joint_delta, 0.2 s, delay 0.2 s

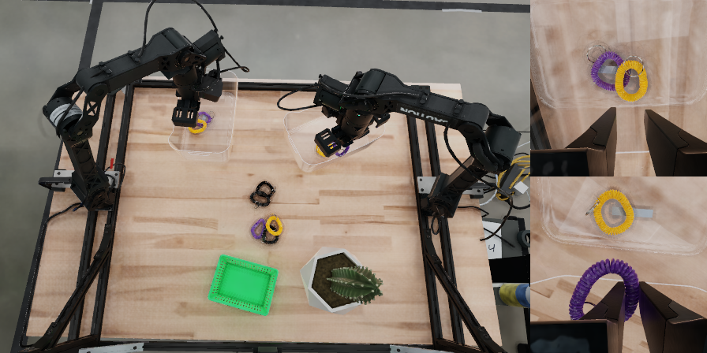R joints -28 100 83 -76 0 29, 142 -197 139, -2 -2 -100, 54 -84 1, 9. L joints 44 110 92 -74 0 48, 243 211 122, -2 2 -100, -100 7 2, 18. Camera -214 21 981, 29 -1 -96, 1 -100 1

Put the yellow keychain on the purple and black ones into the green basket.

R464586449636500526491 L408500550452501495501
